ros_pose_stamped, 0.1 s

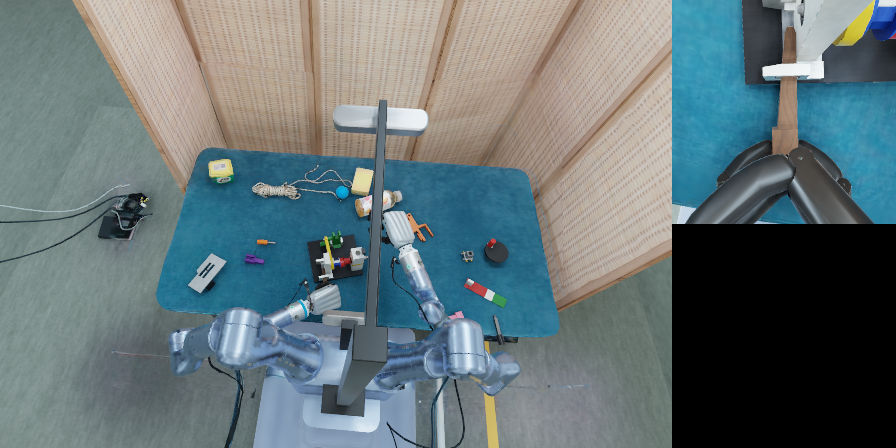R 400 -41 273, 9 94 -34, 81 13 58, 20, tips -29 100 107, -51 116 132, -52 87 95, -55 85 65, -70 83 53. L 252 78 25, 27 3 -96, 25 -97 4, 19, tips 20 101 112, 44 113 136, 38 76 82, 48 74 63, 62 70 51. Camera -155 32 1297, 47 2 -88, 8 -100 2
right_pose: {position: {x: 0.4000, y: -0.0414, z: 0.2728}, orientation: {x: -0.393, y: -0.717, z: -0.529, w: 0.228}}
right_gripper: {position: 0.0201}
right_thumb: {thumb_x: -0.0289, thumb_y: 0.0999, thumb_z: 0.1075}
right_index: {index_x: -0.0507, index_y: 0.1162, index_z: 0.1323}
right_middle: {middle_x: -0.0525, middle_y: 0.0869, middle_z: 0.0951}
right_ring: {ring_x: -0.0551, ring_y: 0.0847, ring_z: 0.0648}
right_little: {little_x: -0.0704, little_y: 0.0828, little_z: 0.0531}
left_pose: {position: {x: 0.2519, y: 0.0776, z: 0.0254}, orientation: {x: 0.983, y: 0.126, z: 0.136, w: 0.004}}
left_gripper: {position: 0.0190}
left_thumb: {thumb_x: 0.0195, thumb_y: 0.1012, thumb_z: 0.1117}
left_index: {index_x: 0.0437, index_y: 0.1135, index_z: 0.1362}
left_middle: {middle_x: 0.0382, middle_y: 0.0760, middle_z: 0.0824}
left_ring: {ring_x: 0.0483, ring_y: 0.0745, ring_z: 0.0633}
left_little: {little_x: 0.0624, little_y: 0.0700, little_z: 0.0512}

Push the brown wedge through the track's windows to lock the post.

right_pose: {position: {x: 0.3999, y: -0.0415, z: 0.2726}, orientation: {x: -0.393, y: -0.716, z: -0.530, w: 0.228}}
right_gripper: {position: 0.0255}
right_thumb: {thumb_x: -0.0287, thumb_y: 0.1000, thumb_z: 0.1070}
right_index: {index_x: -0.0506, index_y: 0.1154, index_z: 0.1320}
left_pose: {position: {x: 0.2599, y: 0.0799, z: 0.0264}, orientation: {x: 0.982, y: 0.129, z: 0.136, w: 0.005}}
left_gripper: {position: 0.0000}
left_thumb: {thumb_x: 0.0197, thumb_y: 0.1011, thumb_z: 0.1121}
left_index: {index_x: 0.0437, index_y: 0.1132, index_z: 0.1361}
left_little: {little_x: 0.0623, little_y: 0.0700, little_z: 0.0511}
